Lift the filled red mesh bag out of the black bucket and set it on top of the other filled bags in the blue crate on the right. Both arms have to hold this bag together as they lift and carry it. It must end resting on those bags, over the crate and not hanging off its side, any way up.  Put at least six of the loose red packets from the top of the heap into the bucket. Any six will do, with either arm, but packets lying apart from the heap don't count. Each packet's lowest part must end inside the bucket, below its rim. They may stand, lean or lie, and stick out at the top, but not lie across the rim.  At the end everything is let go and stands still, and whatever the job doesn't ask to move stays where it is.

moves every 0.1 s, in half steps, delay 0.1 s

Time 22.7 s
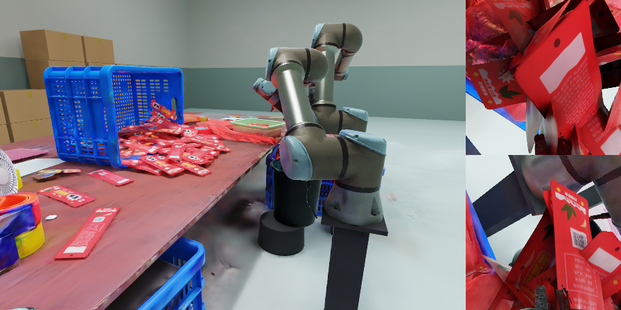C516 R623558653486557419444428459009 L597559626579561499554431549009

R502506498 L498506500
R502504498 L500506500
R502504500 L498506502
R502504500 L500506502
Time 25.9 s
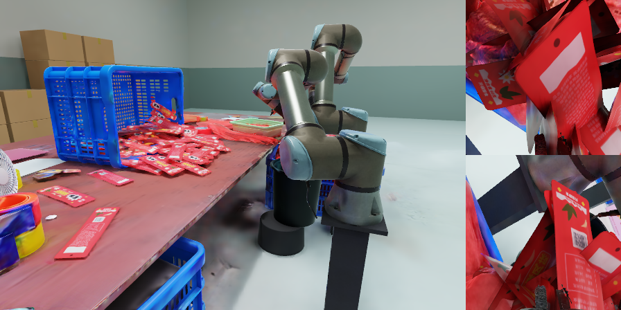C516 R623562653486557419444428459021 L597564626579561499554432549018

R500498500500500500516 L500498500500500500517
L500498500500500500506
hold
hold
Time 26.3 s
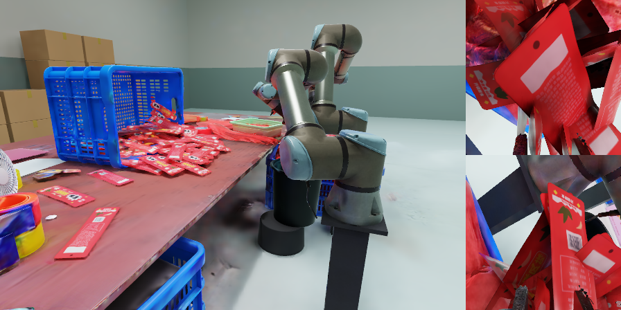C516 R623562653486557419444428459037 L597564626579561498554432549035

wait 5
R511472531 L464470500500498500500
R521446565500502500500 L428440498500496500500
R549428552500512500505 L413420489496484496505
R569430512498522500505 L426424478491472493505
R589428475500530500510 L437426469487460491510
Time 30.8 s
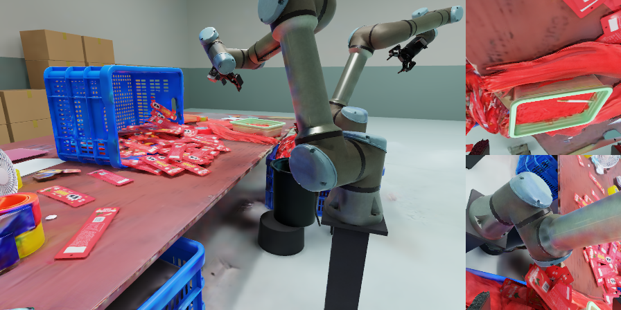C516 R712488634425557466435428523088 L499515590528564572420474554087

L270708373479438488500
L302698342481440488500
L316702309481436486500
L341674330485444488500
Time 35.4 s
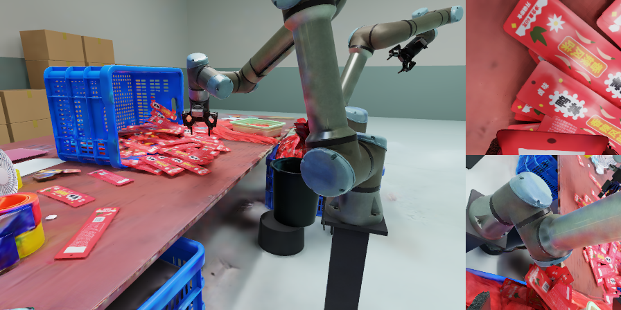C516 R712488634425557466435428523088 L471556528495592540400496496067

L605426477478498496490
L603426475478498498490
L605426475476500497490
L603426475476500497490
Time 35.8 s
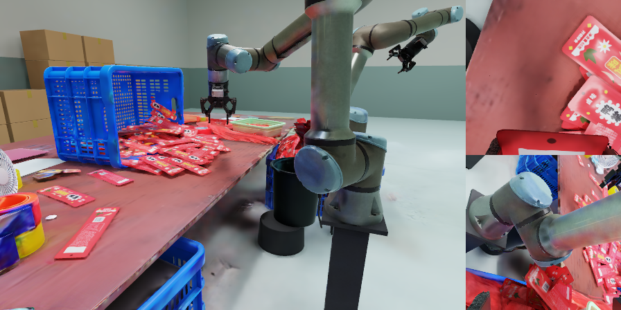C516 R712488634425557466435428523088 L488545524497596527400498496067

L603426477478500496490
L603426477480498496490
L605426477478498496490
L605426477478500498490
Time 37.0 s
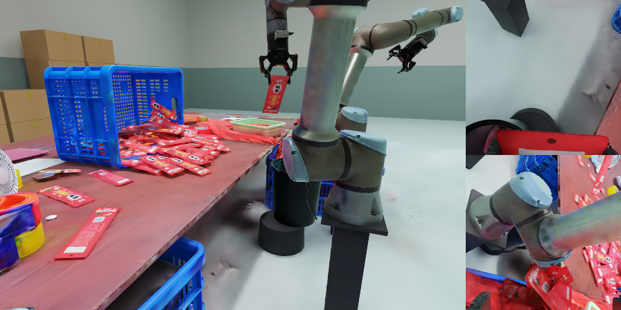C516 R712488634425557466435428523088 L548505510506598481400505494067

L527480495
hold
hold
hold
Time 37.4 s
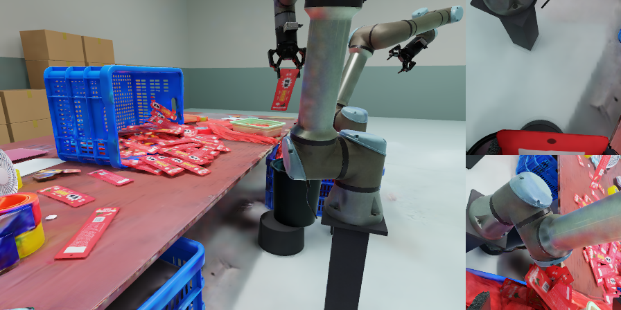C516 R712488634425557466435428523088 L552503509506598479400505493067

hold
L505512513
L513552546494498499490
L529614590488498499490
L547680620482496498490
L565732626480496498490
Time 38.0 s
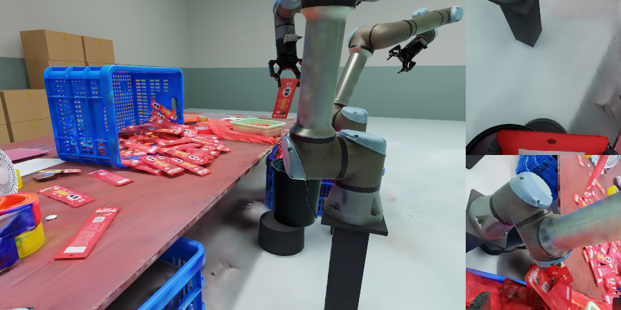C516 R712488634425557466435428523088 L555516520507597475400505492067

L577770609478494500490
L584792580476494501490
L554690538484496502490
L553684514484496502490
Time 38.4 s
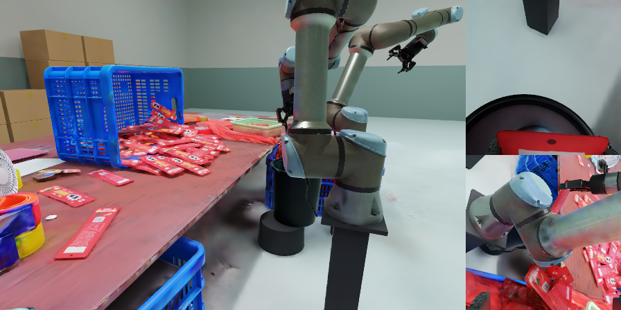C516 R712488634425557466435428523088 L570568538508592461401504488067

L553692496484496502490
L565740479479496504490
L548682467483496504490
L529614471490498503490
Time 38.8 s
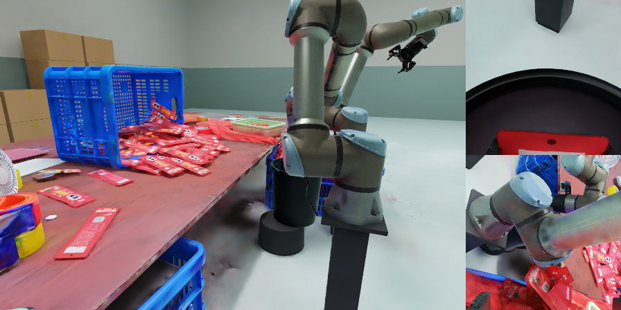C516 R712488634425557466435428523088 L579602536507588452401500485067

L512550485
L502512496
hold
hold
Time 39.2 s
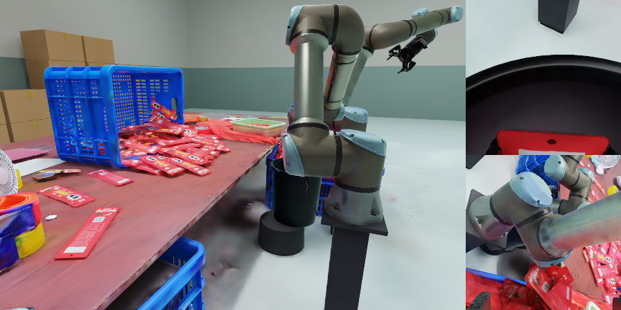C516 R712488634425557466435428523088 L581609534507587451401500485067

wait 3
L500500500500500500520
L500500500500500500520
L500500500500500500520
L500500500500500500515
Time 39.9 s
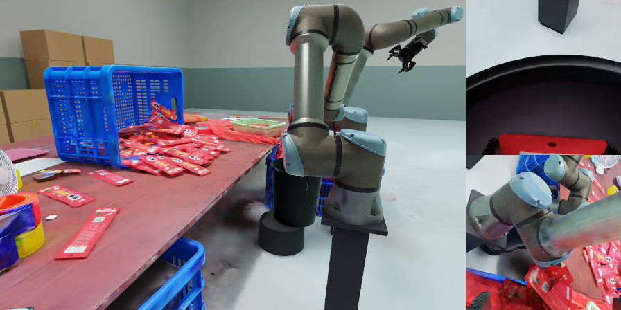C516 R712488634425557466435428523088 L581609534507587451401500485084

hold
hold
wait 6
L495462511502498502500
L487424525506496503500
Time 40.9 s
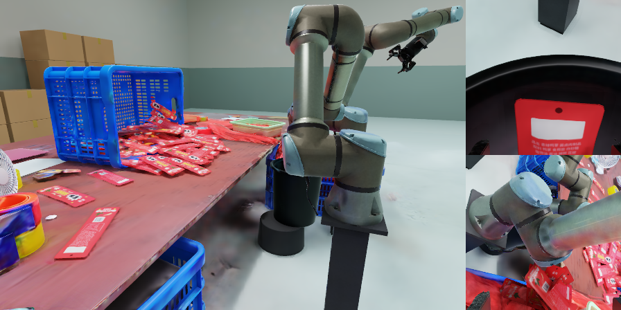C516 R712488634425557466435428523088 L581608534507586450401499485087

L471412527515490510500
L460430518521484514500
L451450509528480519500
L447458506530478519500
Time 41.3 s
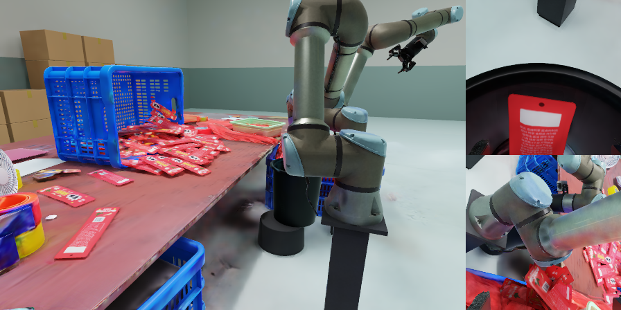C516 R712488634425557466435428523088 L575594538504592461403494476087

L443462504534476522500
L441462502532476522500
L462474502521486514500
L484488500510494505500
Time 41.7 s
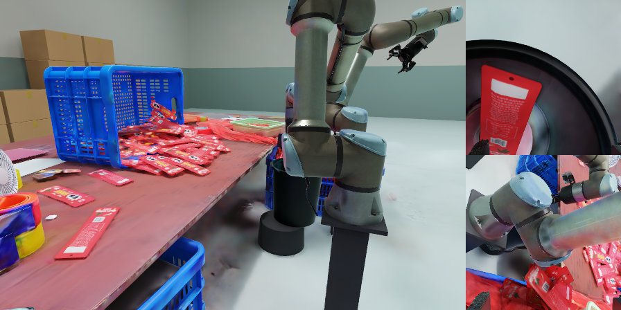C516 R712488634425557466435428523088 L565588538496598479409488461087

hold
hold
hold
hold
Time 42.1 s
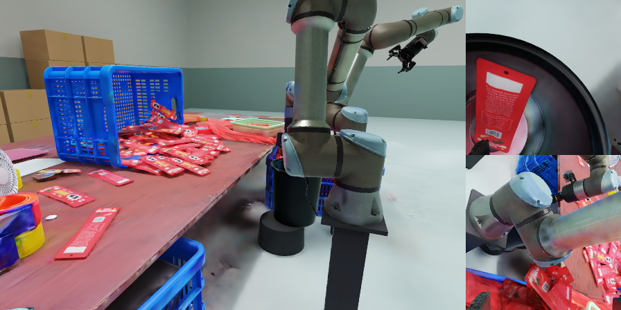C516 R712488634425557466435428523088 L565588539496598480409488461087

L494500503
L474506513506496503500
L449512529513492505500
L419518542521488508500
L394520547527486509500
L368520548533482512500
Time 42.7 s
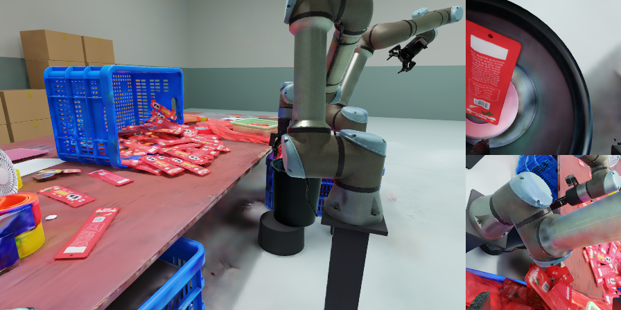C516 R712488634425557466435428523088 L552590546493599492412490454087

L348516544536478516500
L329510536538474520500
L317502522538472522500
L307494503538470524500
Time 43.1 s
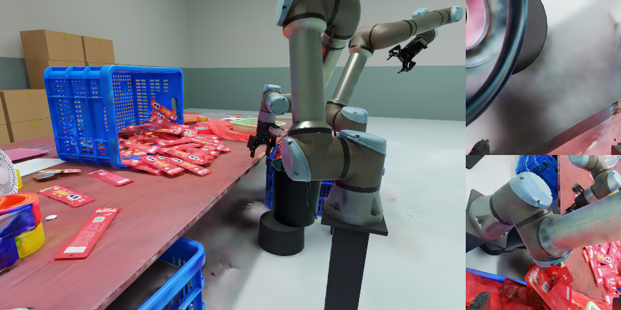C516 R712488634425557466435428523088 L522591553481597514421493439087

L306486485535470526500
L313480466533470528500
L326476453529470527500
L341474441527472527500
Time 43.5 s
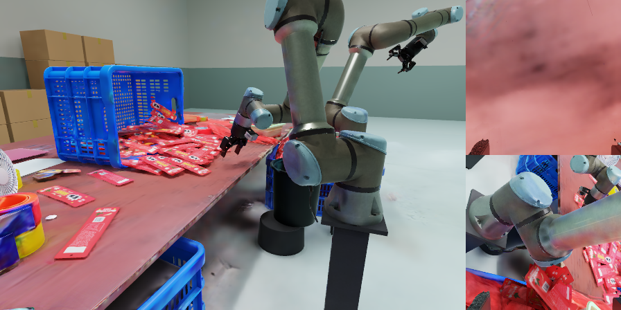C516 R712488634425557466435428523088 L491588549463589528434496425087

L364474437524474523500
L390476440518478520500
L421482451513482513500
L453490467507490509500
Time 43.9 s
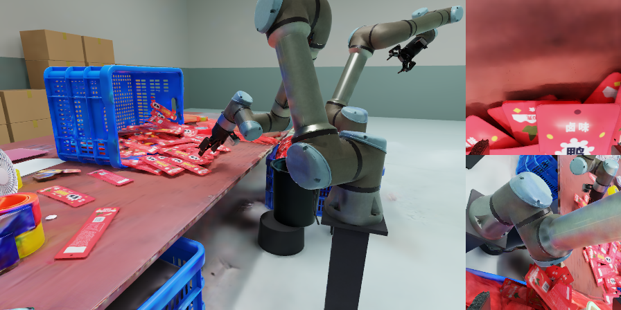C516 R712488634425557466435428523088 L466582538445577533448500415087

L480498484504496504500
L494502495
hold
hold
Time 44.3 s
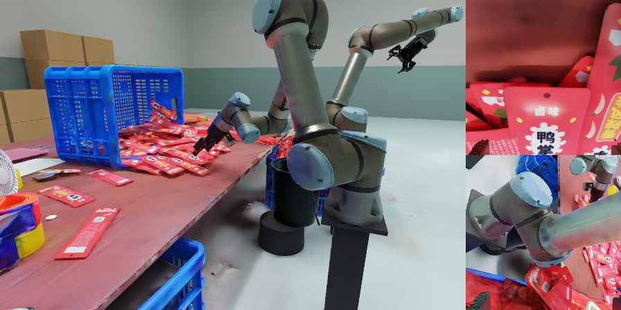C516 R712488634425557466435428523088 L463582536443575533450500414087

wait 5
L500512502
L500524502500502500500
L500524502
L500522504
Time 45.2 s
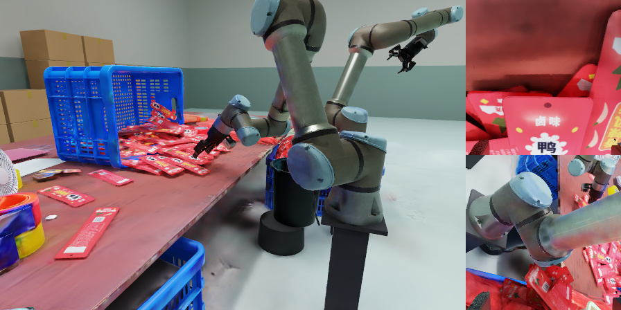C516 R712488634425557466435428523088 L463585536443575534449500414087

L498526504500502500500
L498522504
L500514502
L500506500
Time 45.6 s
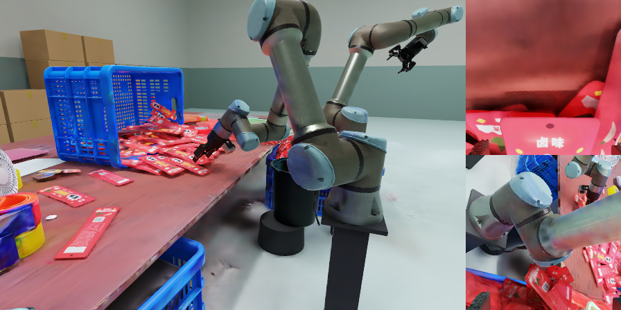C516 R712488634425557466435428523088 L463589537444575534448500415087

L500508500
L500508500
L500508500
L500506500
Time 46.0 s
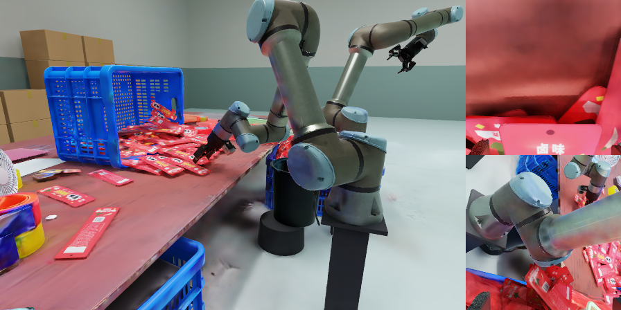C516 R712488634425557466435428523088 L463590537444575534448500415087

L500504500500500500460
L500500500500500500460
L500500500500500500460
L500500500500500500460
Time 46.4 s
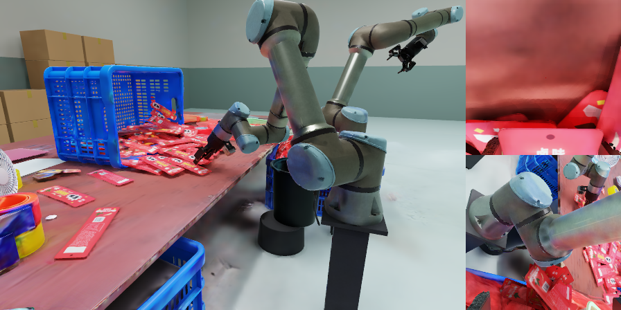C516 R712488634425557466435428523088 L463591537443575534448500415067

L500500500500500500462
L500500500500500500462
L500500500500500500462
hold
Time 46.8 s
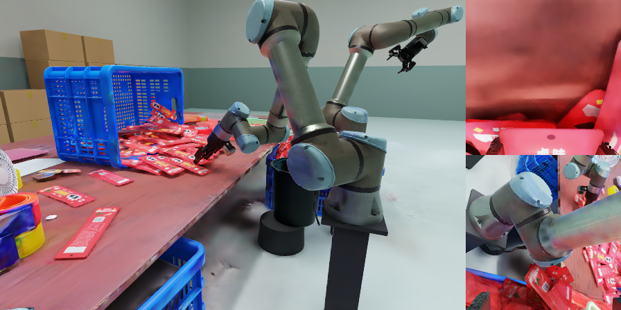C516 R712488634425557466435428523088 L463591537443575534448500415067

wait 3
L508466499498502498490
L516432498494504497490
L541408492489510493490
L560416488485514488490
L585424481480520484490
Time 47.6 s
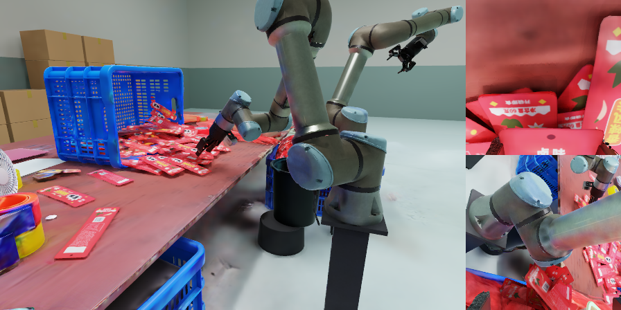C516 R712488634425557466435428523088 L469578535449580532444496418067

L595428480478522482490
L603430477474524481490
L601430477474524481490
L601428479474526481490
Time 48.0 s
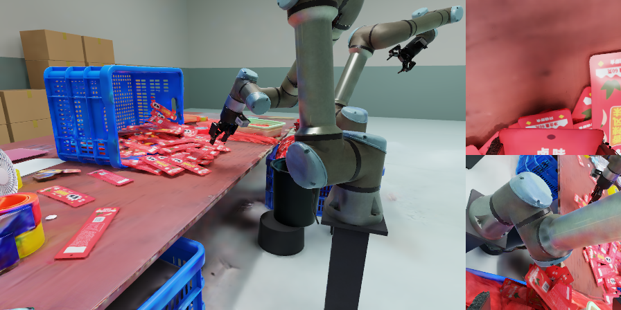C516 R712488634425557466435428523088 L488566531463590524431491428067

L601428479476526481490
L603430479476524481490
L603430479476524481490
L603430479474524479490
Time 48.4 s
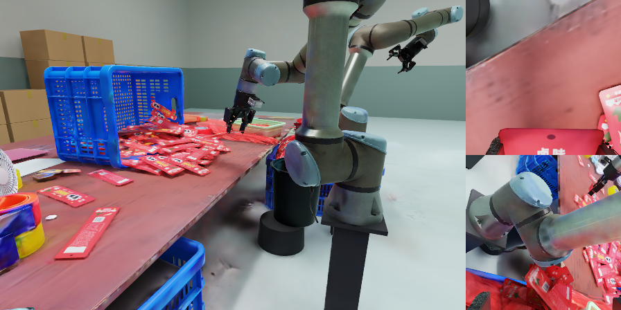C516 R712488634425557466435428523088 L507554527478597513420490441067

L601428479474524479490
L601430477474524481490
L601430477476524481490
L603430477476526481490
